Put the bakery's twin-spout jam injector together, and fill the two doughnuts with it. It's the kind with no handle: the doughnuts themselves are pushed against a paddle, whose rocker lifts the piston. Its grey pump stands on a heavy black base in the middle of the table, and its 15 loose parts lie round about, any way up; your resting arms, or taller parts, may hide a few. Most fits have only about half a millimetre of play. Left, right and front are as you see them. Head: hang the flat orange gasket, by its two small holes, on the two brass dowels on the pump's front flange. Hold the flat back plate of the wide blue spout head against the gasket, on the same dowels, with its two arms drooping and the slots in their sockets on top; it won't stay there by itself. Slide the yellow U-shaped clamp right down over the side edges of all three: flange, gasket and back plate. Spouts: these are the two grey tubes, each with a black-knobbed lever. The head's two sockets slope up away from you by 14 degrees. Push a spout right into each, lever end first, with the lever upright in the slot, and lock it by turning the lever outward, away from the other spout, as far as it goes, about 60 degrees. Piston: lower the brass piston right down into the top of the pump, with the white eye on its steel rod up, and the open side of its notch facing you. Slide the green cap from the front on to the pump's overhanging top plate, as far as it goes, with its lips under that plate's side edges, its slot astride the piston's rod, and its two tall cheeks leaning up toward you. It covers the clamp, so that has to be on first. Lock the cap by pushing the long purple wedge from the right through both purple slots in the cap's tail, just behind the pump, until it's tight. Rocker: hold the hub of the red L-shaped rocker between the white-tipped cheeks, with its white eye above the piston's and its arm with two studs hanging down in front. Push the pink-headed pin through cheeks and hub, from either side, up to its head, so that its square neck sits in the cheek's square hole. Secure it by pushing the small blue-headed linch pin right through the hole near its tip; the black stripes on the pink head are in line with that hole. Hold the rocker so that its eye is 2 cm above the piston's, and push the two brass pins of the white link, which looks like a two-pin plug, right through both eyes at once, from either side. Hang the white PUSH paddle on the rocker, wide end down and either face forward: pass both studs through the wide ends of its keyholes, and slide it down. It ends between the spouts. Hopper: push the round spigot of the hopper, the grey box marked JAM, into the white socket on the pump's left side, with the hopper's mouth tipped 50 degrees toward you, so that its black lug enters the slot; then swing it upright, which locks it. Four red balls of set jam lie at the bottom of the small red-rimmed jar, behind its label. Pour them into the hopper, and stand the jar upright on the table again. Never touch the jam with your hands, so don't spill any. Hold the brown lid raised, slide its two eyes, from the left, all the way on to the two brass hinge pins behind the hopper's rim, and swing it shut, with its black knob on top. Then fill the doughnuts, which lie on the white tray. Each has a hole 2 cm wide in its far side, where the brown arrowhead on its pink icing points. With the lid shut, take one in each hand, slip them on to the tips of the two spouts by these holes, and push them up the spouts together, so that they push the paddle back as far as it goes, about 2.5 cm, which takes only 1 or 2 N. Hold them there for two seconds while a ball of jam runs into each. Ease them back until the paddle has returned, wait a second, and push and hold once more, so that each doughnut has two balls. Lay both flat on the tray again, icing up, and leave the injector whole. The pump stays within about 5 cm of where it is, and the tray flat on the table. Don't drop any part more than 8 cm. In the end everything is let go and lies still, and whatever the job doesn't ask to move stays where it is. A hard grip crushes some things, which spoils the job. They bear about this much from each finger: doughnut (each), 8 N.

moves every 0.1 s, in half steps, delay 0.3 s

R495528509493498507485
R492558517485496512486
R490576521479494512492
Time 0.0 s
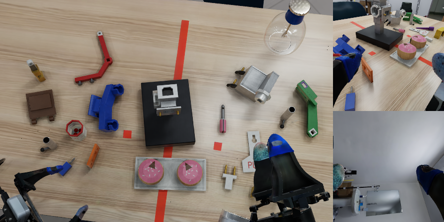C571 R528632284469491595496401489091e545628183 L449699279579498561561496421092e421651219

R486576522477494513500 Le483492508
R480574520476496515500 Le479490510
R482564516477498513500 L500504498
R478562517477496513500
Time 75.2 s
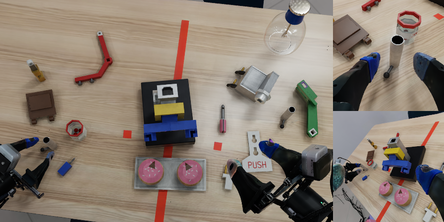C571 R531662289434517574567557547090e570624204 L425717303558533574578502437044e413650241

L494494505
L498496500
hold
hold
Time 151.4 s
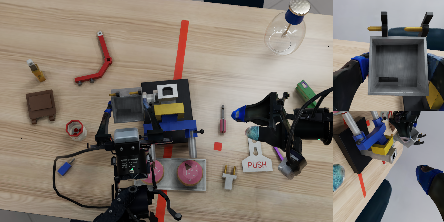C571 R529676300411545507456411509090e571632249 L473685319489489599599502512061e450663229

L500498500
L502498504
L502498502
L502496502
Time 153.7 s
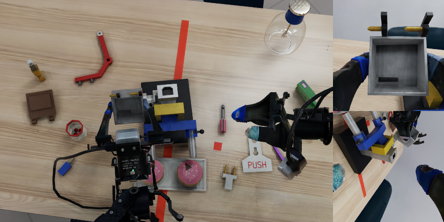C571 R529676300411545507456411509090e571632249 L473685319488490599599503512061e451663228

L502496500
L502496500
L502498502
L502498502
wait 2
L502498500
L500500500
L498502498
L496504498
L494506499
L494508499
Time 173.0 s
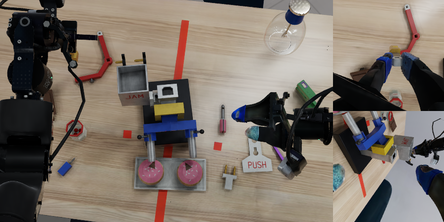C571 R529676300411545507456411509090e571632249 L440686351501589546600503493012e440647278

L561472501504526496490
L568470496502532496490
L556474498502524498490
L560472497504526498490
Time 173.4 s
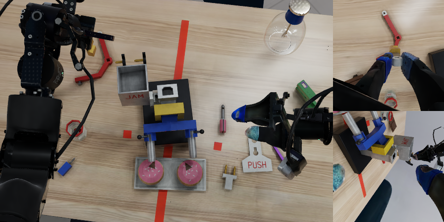C571 R529676300411545507456411509090e571632249 L450681353509588546597503475012e443646280

L568468492502532498490e501486512
L558474495502526496490e497484512
L552470494504526498490
L553468490504530500490
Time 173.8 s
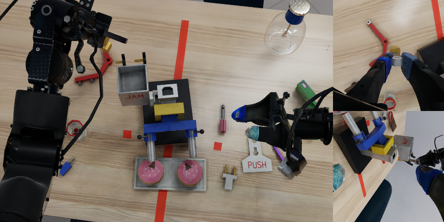C571 R529676300411545507456411509090e571632249 L460677352518588544590502457012e445645281

L549472492504526498490
L557472487504528498490
L564470479502534500490e498480514
L554476484502526498490e489480513
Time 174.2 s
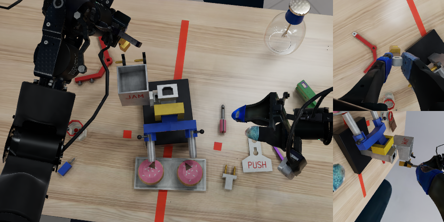C571 R529676300411545507456411509090e571632249 L470672351527587541581503441012e445642283

L542476483504526500490
L539476473502530502490
L548478458500538500490
L549482450500542500490e489488507
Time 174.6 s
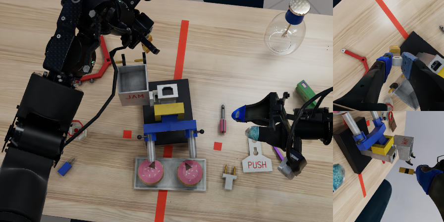C571 R529676300411545507456411509090e571632249 L481668349536586536567503426012e446640285

L534490446498540502490e477488507
L518494448499540506490
L508494449499536506490
L510496450496532504490
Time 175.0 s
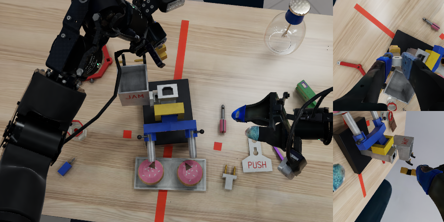C571 R529676300411545507456411509090e571632249 L490665341543587525546503411012e445638286

L506496465498524502490
L501500476500518502490
L501502476498518502490e478482505
L503504475498516502490e479478506
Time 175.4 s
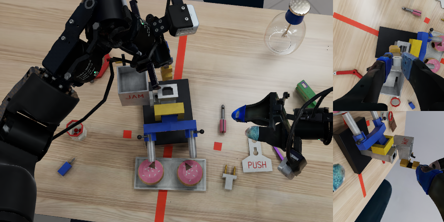C571 R529676300411545507456411509090e571632249 L493664332544589513523503403012e441636287

L500498486500512502490
L501502494500506500490
L504508498
L504514498e486484504
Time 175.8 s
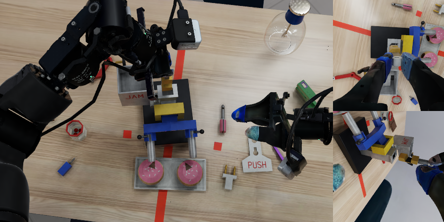C571 R529676300411545507456411509090e571632249 L493665327544590507512502401012e437633288

L502512498e483478506
L494506503
L499498506
L502500500
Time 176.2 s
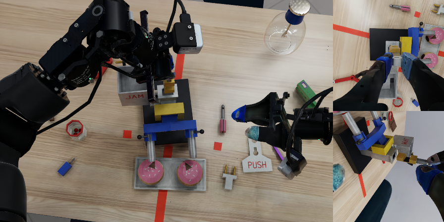C571 R529676300411545507456411509090e571632249 L494667326544589506509502400012e436632288

L502502500e489478505
Le489478505
L496498504
L500494504
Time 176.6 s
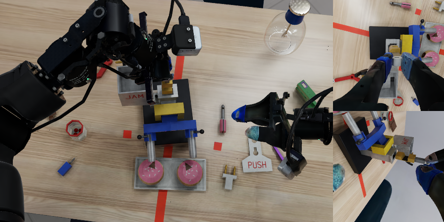C571 R529676300411545507456411509090e571632249 L494668326544589506509503400012e435630288

L502496502
hold
hold
hold
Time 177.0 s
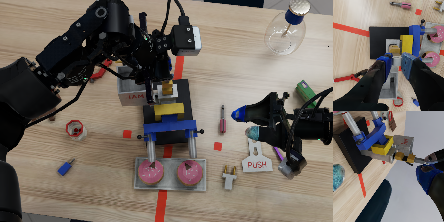C571 R529676300411545507456411509090e571632249 L494668327544590507509503400012e433628289

hold
L500502500
L502504500
L502504502
L500504502
L502504500e496490502
L504502498e496490502
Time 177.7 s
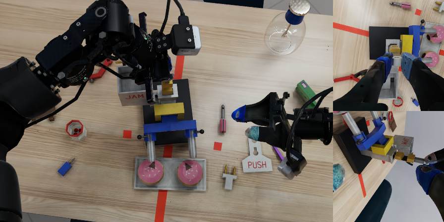C571 R529676300411545507456411509090e571632249 L494668327544590506510502401012e433628289

hold
hold
hold
hold
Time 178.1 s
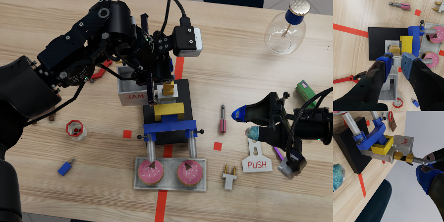C571 R529676300411545507456411509090e571632249 L494669326544590506509502400012e433627289

hold
hold
hold
hold
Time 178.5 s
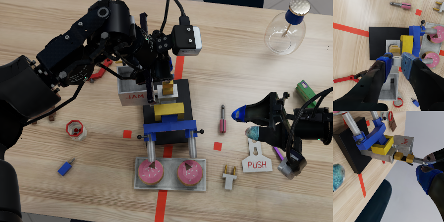C571 R529676300411545507456411509090e571632249 L494669327544590506509502400012e433627289

L500500500
L498500500
hold
L498498502
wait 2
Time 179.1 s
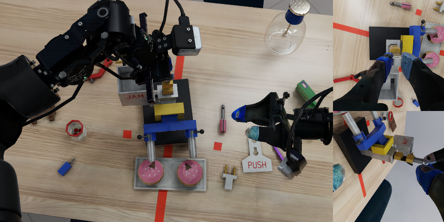C571 R529676300411545507456411509090e571632249 L494669327544590506510502401012e433627289

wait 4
L502502498
L504504498
L502508498
L500510498
L500512498
L500512498
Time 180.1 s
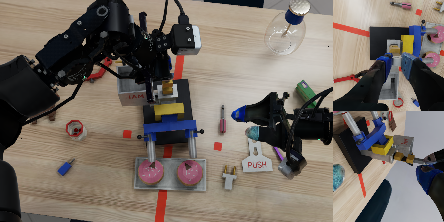C571 R529676300411545507456411509090e571632249 L494669327544589506510502400012e433626289

L500508498
L500506498
L500504500
L500504498
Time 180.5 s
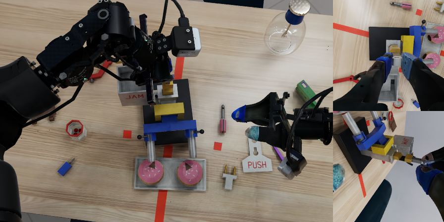C571 R529676300411545507456411509090e571632249 L494670327544589506510502400012e433627289

L500504498
hold
L500510500
L500516500
L502516500
L502516500
L502516498
L502516498
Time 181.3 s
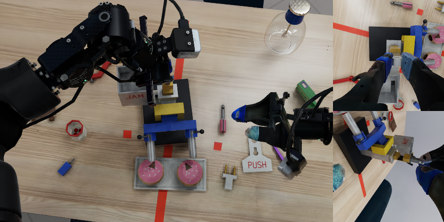C571 R529676300411545507456411509090e571632249 L494672327544589507510503401012e433628289

L502510498
L500504498
L500502498
hold
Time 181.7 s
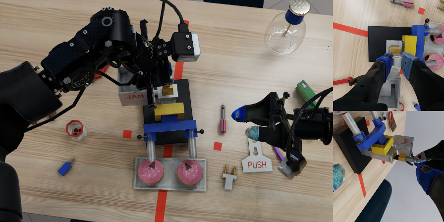C571 R529676300411545507456411509090e571632249 L494675327544589507510503401012e433629288

hold
L500510500
L500520500
L500526500
L500526500
L500526498
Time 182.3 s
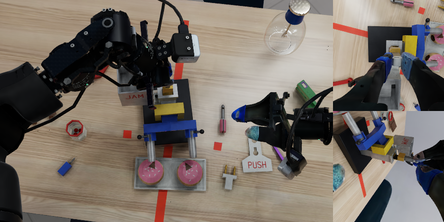C571 R529676300411545507456411509090e571632249 L494676327544589507510503400012e433630288

L502526500
L502516502
L500514500
L500516498
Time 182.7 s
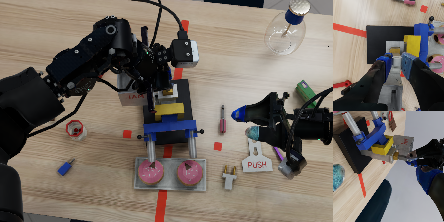C571 R529676300411545507456411509090e571632249 L494681327544589507510503400012e434631287

L500516500
L500516500
L500516500
L502516500
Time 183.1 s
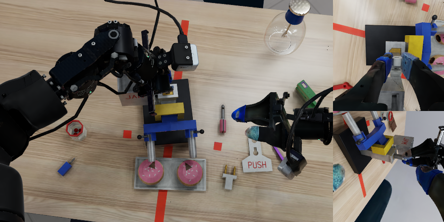C571 R529676300411545507456411509090e571632249 L494684327544589507510503401012e434633287

L500512500
L500506500
hold
hold
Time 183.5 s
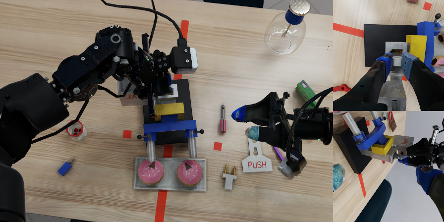C571 R529676300411545507456411509090e571632249 L494687327544589507510503401012e435634287

hold
L500498502
L500494502
L500496502502500500527
L500498500500500500527
L498498500500500500520
hold
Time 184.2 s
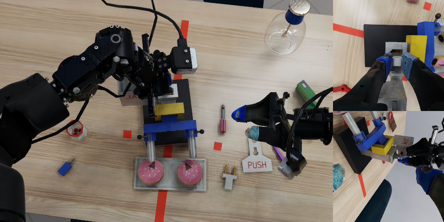C571 R529676300411545507456411509090e571632249 L494687327545589507509503400015e435634287

hold
hold
hold
hold
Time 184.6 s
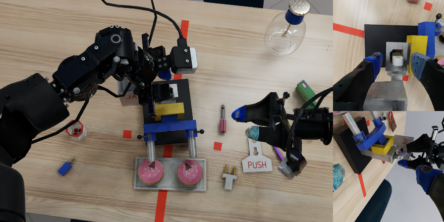C571 R529676300411545507456411509090e571632249 L494687327545589507509503400037e435634287

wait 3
R509506505494514505460
R515514510487528510460
R523520511483536512469
R528518513485536510488
R528518513485536510500
R528518513485536510500
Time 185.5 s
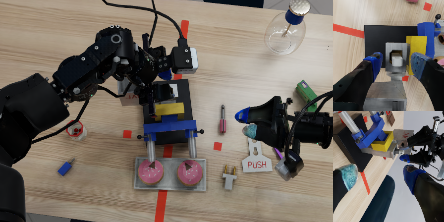C571 R529677302410540515462409518053e571633248 L494687327545589507509503400037e435634287

R527520511485536510500
R527518511485536510500
R527518511485534510500
R523516511485532512500
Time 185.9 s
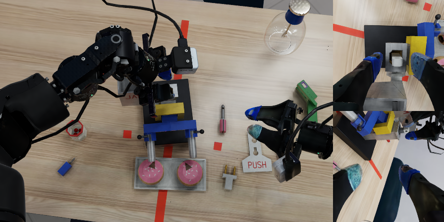C571 R534681305413536534476410536046e571635244 L494687327545589507509503400037e435634287

R526518513485534512500
R527518511485534512500
R527518511485534512500
R527518511485534512500
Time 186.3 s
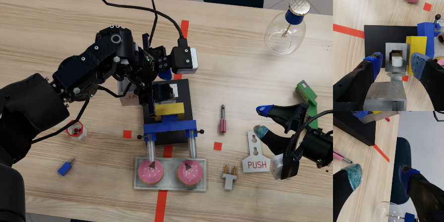C571 R539684308421534551494413549046e572636240 L494687327545589507509503400037e435634287

R525518511485534512500
R525518509485534512500
R525518509485532512500
R527518509485532512500
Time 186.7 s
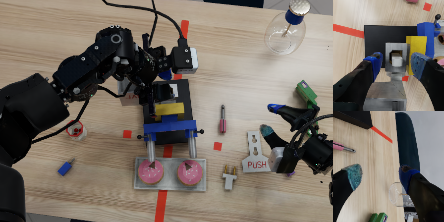C571 R544688312433534566515419557046e571637237 L494687327545589507509503400037e435634287

R527518511485534512500
R525520509485532514500
R525518509485532514500
R525520509485534512500
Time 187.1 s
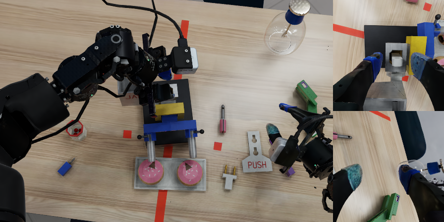C571 R551691314448537577535428559046e571638235 L494687327545589507509503400037e435634287

R523518509485532514500e488516487
R521518510486532516500e487518489
R527516509485534514500
R525518507485532514500
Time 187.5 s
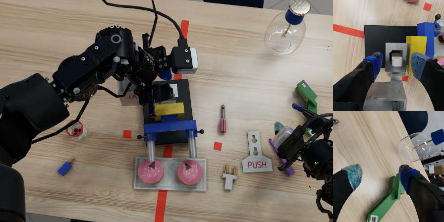C571 R558695317464542583555438555046e570639234 L494687327545589507509503400037e435634287

R523516505487532514500 L490480499
R523518503485532514500 L480460498
R525516505485532514500 L478456503507502491500
R523514505486532516500 L485462506512502483500
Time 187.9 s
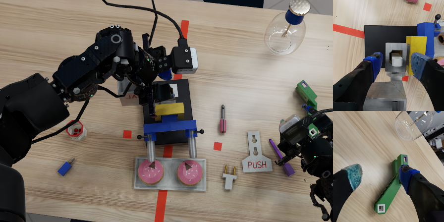C571 R565699319481549585573449546046e568642233 L494686327545589506509502400037e434634286

R523514505486532516500 L486472500513504474500
R525510507487532514500 L485480496515506470500
R525510505487532514500 L475490491515504470540
R529512503485534514500 L468494488515504470540
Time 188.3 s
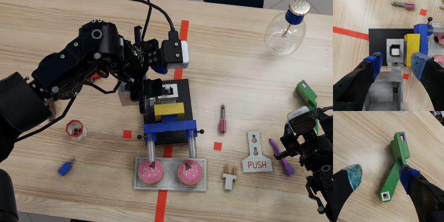C571 R571703319496557582587461532046e567643233 L493677327554584510507507401037e428632285

R528512501485534514500 L456502483513502470540e436490453
R528510501487534514500 L446506482513500470521e436482451
R526512497487532514500 L429510478513500472508
R524512497485532514500 L425510474511502473500
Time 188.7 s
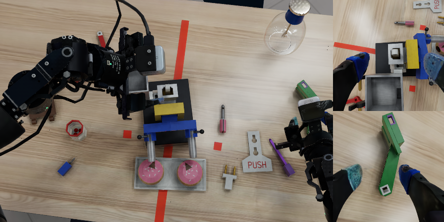C571 R577706320508566575595473514046e565645235 L491673326573566516506518402077e418634277

R515518508491520509500 L422508467507504475500
R506520521500506502500e475516531 L422504469505502475500
R504520516 L437506477504500483500e473474473
R503512506 L439506475504500485500e477472478
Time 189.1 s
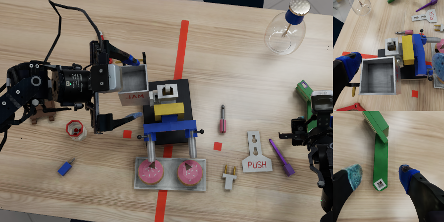C571 R582709320516574565598482495046e563647239 L481672321587545519507526404091e407631267

R506504503 L436496467506506483500
R500502504 L432496472506504483500
R498502504 L458506483501500492500
R498500504 L468508482500500496500
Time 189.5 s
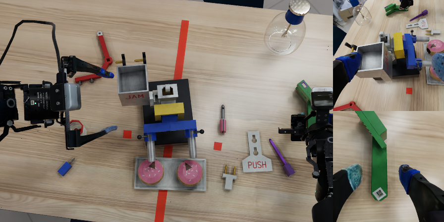C571 R583712322517574565598482494046e560648242 L470671315594528517509529405091e402627261

L469498479503502492500
L465502480501502494500
R498502502 L470504483500502496500
L478502486500502496500
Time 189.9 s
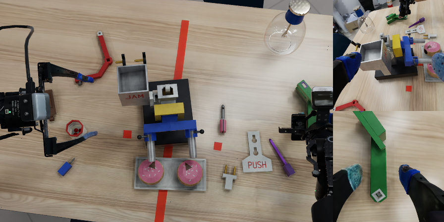C571 R583712322518574565598483493046e560649243 L462668312597518517510531406091e400625258

L483502488502500498500
L483504490502500498500
L483504488500502498500
L485504490500502498500
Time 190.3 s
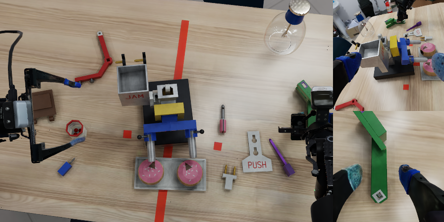C571 R583713322517574565598483493046e560649243 L458667309598514516511532406091e399624257

L485502490
L489504493
L494506497
L498506498
